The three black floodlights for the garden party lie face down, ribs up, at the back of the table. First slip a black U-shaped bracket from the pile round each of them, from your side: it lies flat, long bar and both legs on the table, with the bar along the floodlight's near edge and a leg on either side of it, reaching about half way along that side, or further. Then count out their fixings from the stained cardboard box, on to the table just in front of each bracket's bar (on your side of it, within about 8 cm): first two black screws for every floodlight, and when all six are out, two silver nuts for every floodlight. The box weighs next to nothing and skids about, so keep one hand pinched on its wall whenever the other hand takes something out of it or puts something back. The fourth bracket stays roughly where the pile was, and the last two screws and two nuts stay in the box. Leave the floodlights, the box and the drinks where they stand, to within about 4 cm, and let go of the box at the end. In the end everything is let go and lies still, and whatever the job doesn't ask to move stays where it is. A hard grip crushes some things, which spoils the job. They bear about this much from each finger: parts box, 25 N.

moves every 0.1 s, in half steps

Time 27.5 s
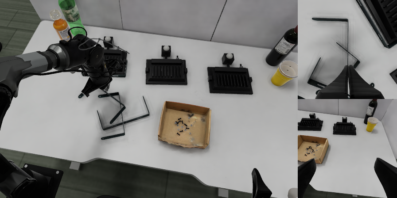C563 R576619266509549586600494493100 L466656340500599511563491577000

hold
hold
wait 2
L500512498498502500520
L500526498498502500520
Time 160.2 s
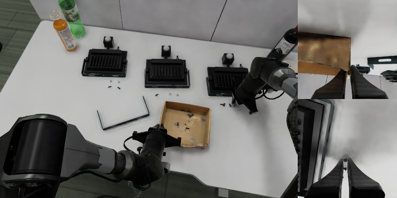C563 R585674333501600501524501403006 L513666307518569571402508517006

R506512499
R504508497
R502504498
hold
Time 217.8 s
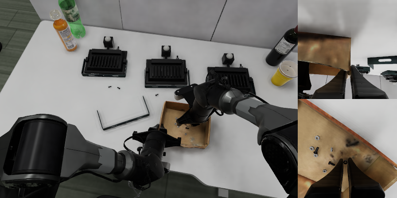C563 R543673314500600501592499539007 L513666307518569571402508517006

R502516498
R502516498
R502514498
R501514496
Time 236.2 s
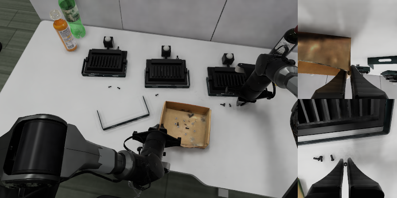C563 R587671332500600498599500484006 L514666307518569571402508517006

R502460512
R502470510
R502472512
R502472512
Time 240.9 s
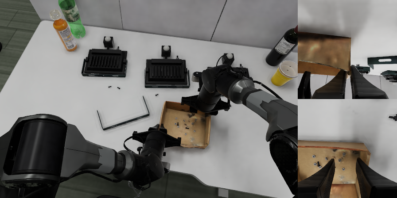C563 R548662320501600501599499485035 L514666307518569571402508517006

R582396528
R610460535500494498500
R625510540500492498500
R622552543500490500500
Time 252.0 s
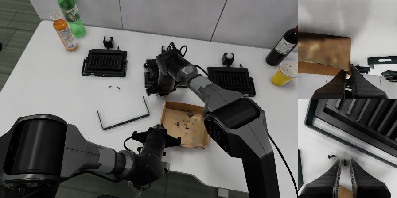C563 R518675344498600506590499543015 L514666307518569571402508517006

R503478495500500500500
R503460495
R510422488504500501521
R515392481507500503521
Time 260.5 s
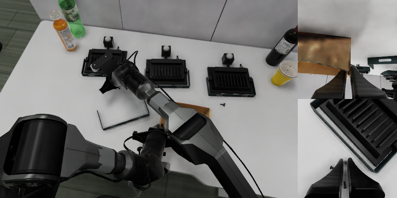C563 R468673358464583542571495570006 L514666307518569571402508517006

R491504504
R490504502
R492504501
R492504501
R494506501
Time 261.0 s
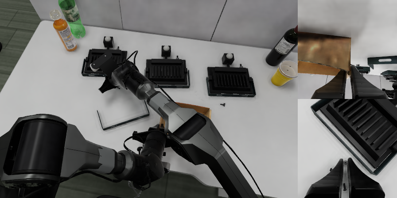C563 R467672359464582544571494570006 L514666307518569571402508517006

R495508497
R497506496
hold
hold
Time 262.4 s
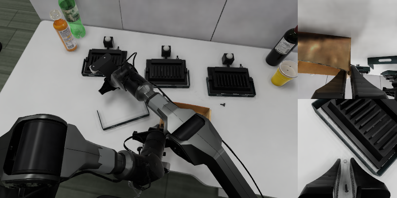C563 R466674358464582544570493571014 L514666307518569571402508517006

R500496502
hold
R500494500
R502492500
R508470497498502498522
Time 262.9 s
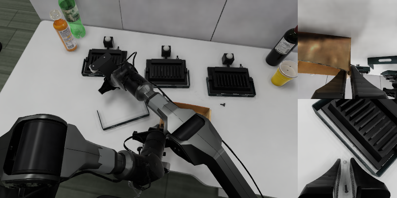C563 R466673359463582544570493571014 L514666307518569571402508517006

R515450491496504499522
R544422472487508496511
R569402457481514495500
R602414437470522493500
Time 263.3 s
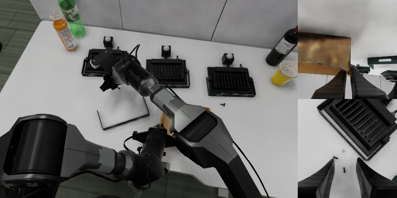C563 R471664355467585541571494570036 L514666307518569571402508517006

R628434424464528490500
R643458413459534487500
R648470408459536485500
R649476404459536485500
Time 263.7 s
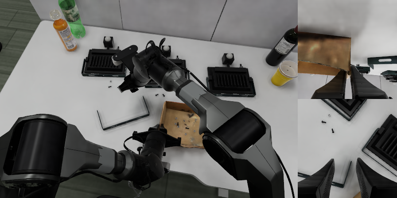C563 R496653340481595526583501556036 L514666307518569571402508517006

R649478402458536483500
R643500405462536482500
R638522408464536480500
R614566422470530483500
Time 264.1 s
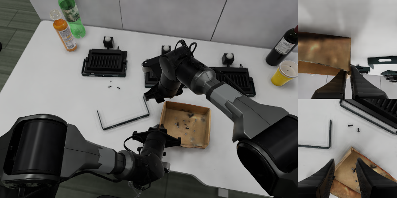C563 R519653326494599509592502540036 L514666307518569571402508517006

R592596434475524486500
R562592458486516490500
R538576477493512495500
R519546491497508496500
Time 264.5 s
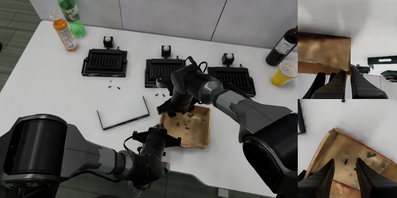C563 R528665319500600501595500532036 L514666307518569571402508517006

R511526494
R509512494
R507510493
R507510493
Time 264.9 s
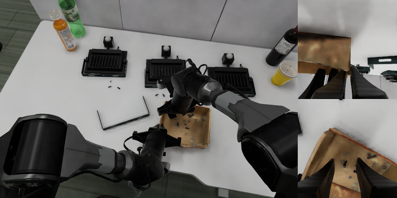C563 R529667319500600501595500531036 L514666307518569571402508517006

R507508495
R506504497
R504502497
hold
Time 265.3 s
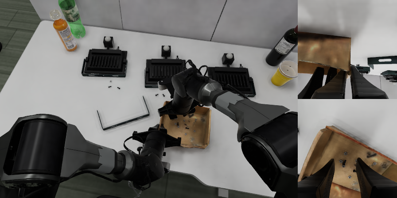C563 R529668319501600500595499530036 L514666307518569571402508517006

hold
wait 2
R498508502500498500495
R498514502500498500495
R498528502500498500492
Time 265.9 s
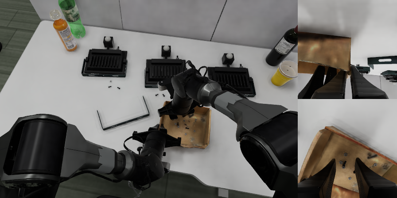C563 R529669319501600500595499530030 L514666307518569571402508517006

R501536504500500500492
R500534502500500500492
R500528502500500500492
R498518502500500500495
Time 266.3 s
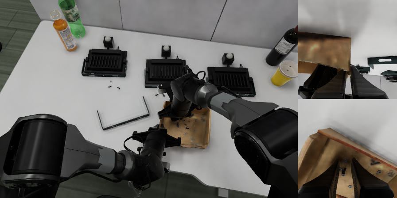C563 R529674319501600500595499530019 L514666307518569571402508517006

R500514502
R500510500
R500508500
R500508500
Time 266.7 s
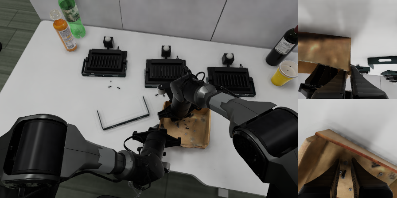C563 R529675319501600500595499530018 L514666307518569571402508517006

R500506500
R500506500
R500508500
R500506500500500500495
R500506500500500502495
R502506500500500500493
R504506501500500500494
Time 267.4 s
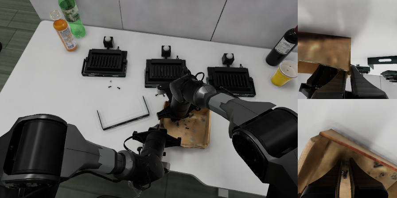C563 R528676319500600500595500530010 L514666307518569571402508517006

R504498501500500500495
R509490503500500500495
R512466500500500498495
R513444496500500498495
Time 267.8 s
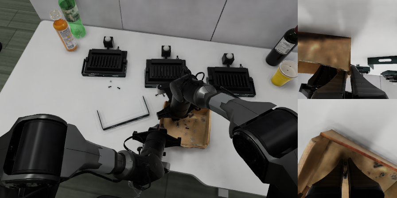C563 R529674319500600501595500530006 L514666307518569571402508517006

R511434492500500498495
R504432491500498500495
R501450496500498500506
R498466500
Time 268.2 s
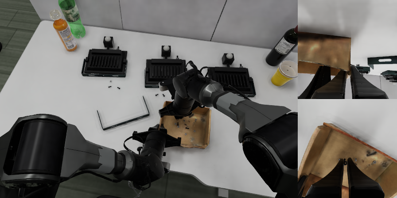C563 R530668318501600500596499529006 L514666307518569571402508517006

R498476500
R498480500
R496480501
R496480501
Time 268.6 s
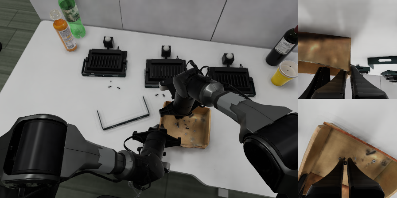C563 R530667318501600500596499529006 L514666307518569571402508517006

R496482503
R498488502
R498496500
hold
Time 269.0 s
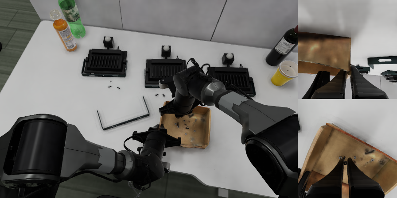C563 R530665318501600501595499530006 L514666307518569571402508517006

hold
hold
R485488509503500504500
R473478519507498505500
R439462544514494510500
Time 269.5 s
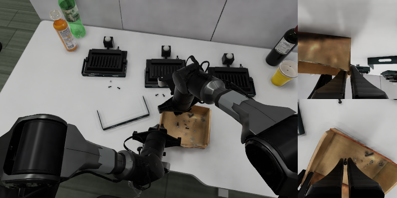C563 R528662321499600504595500531006 L514666307518569571402508517006

R409454559519490515500
R384470576522488518500
R373494582524488518500
R367520585524486518500
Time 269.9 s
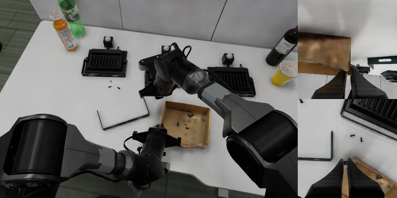C563 R509657334489598517593504538006 L514666307518569571402508517006

R364536588526486518500
R363542594528488519500
R361542595530488519500
R375546584528488517500
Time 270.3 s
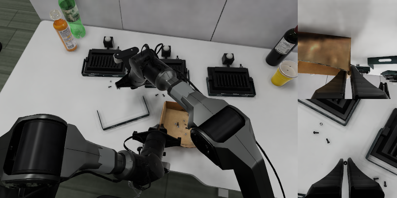C563 R487663349478593530589507545006 L514666307518569571402508517006

R390548575527490515500
R426550552518492511500
R457552532513496506500
R481540516507498503500
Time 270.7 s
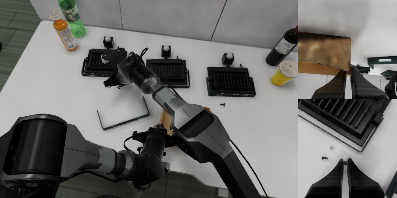C563 R476670357472589536587508549006 L514666307518569571402508517006

R488526510
R491512506
R491504506
R493504505
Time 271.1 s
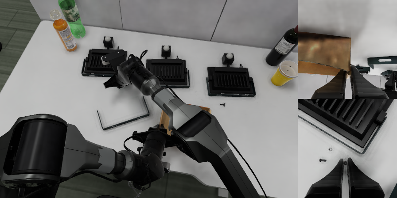C563 R475673357472589537587507549006 L514666307518569571402508517006

R492504503
R492504503
R494506503
R496504503
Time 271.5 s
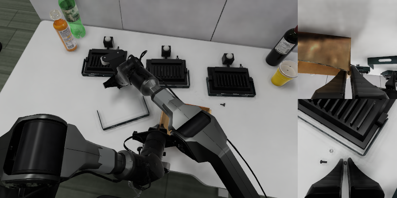C563 R475674358471588538586507550006 L514666307518569571402508517006

hold
hold
hold
hold
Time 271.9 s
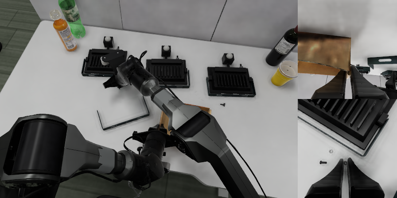C563 R475674358471588538586507550006 L514666307518569571402508517006

R500500500500500500514
R500500500500500500509
hold
hold
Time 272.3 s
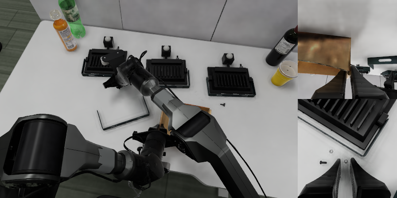C563 R475674358471588538586507550015 L514666307518569571402508517006

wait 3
R500498500
R500494500
R507476495
R514458489498502498500
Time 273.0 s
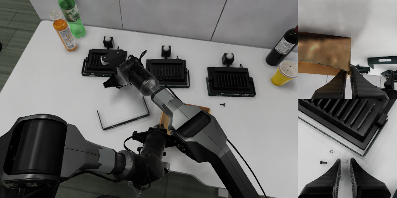C563 R475673358471588538586507550015 L514666307518569571402508517006

R546434473491506496521
R574416458485508495521
R607420442478514492511
R630432434474518491500
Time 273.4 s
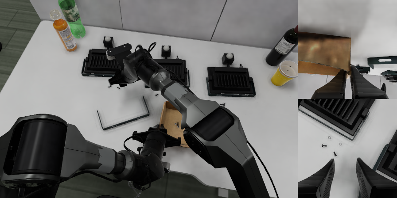C563 R486660351475591533588507546036 L514666307518569571402508517006

R645450425472520489500
R650462418469520487500
R651470414469522487500
R651474412469522487500
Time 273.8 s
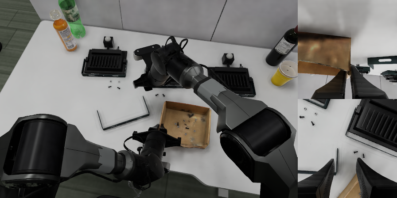C563 R509652339485596522593506536036 L514666307518569571402508517006

R650482410469522485500
R650492408469522485500
R642514411471520485500
R633534417473520485500
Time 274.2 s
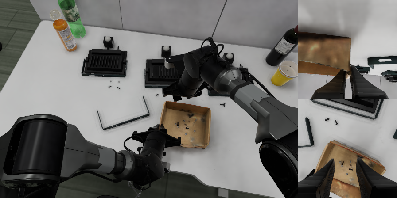C563 R530650328493599511597504524036 L514666307518569571402508517006

R606568432477514488500
R582596446484510491500
R551590468491504494500
R531576482495502497500
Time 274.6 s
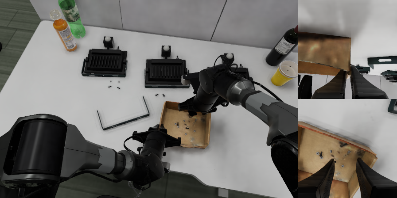C563 R545662319500600502599500517036 L514666307518569571402508517006

R518546489
R512524490
R510512490
R510510490
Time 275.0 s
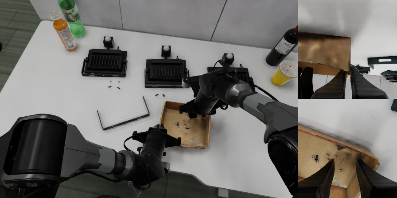C563 R546667319500600503599500517036 L514666307518569571402508517006

R510510488
R508508490
R505504493
R501502496
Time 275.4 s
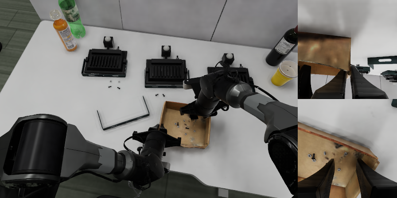C563 R547668318500600501599500517036 L514666307518569571402508517006

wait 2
R500508498498506500495
R500514500498512500495
R500528502498520500492
R499536504500526500492
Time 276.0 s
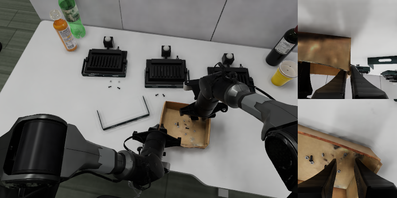C563 R547671317501600499599499512027 L514666307518569571402508517006

R499532506502522502492
R499526506502516502492
R499518506502508502494
R497514505502506502500
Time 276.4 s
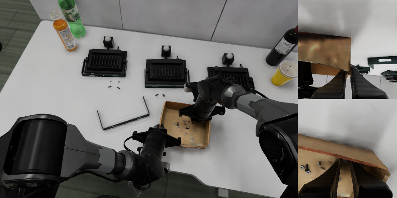C563 R547675317501600499600499505017 L514666307518569571402508517006

R496510503
R496508503
R498506502
R499506504
R497506505
R498508502
R498506502502504500495
R496506503502504500495
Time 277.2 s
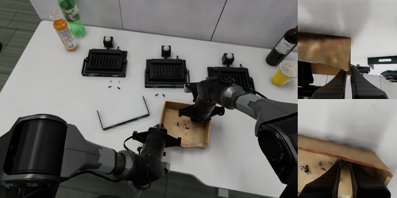C563 R547676317501600499600499505014 L514666307518569571402508517006

R499506504502504502493
R501506504502504500494
R503498504502502500495
R507490503500502500495
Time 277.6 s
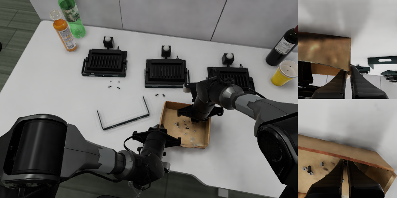C563 R546675317500600500600500504006 L514666307518569571402508517006

R508466499500502500495
R507444495500502500495
R505434495502502500506
R501434494
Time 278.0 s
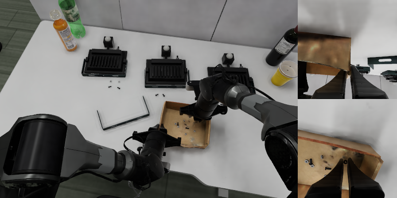C563 R547670316500600499600500503006 L514666307518569571402508517006

R498452500
R496468503
R495478505
R495482505
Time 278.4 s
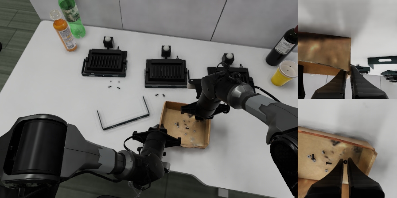C563 R547667316500600499600500503006 L514666307518569571402508517006

R495482505
R495482505
R495484505
R497490505
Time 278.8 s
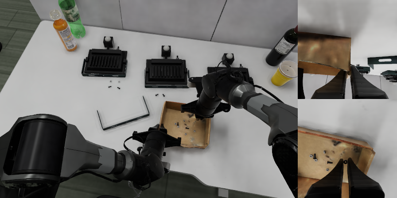C563 R547665316500600501600500502006 L514666307518569571402508517006

R498496502
hold
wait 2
R494486503
R491472508
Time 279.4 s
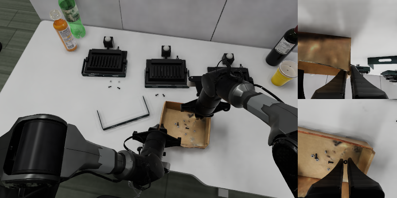C563 R547664317500600501600500502006 L514666307518569571402508517006

R475456531500496500500
R460448550502494500500
R440466574502490500500
R426492587500490500500
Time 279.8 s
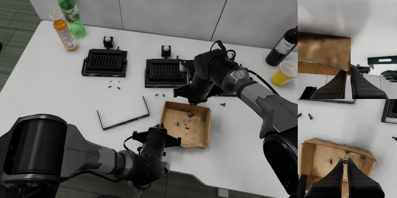C563 R541655325499600504600500505006 L514666307518569571402508517006

R424534587498490500500
R428562584498490498500
R445584565498490498500
R458594548496492499500
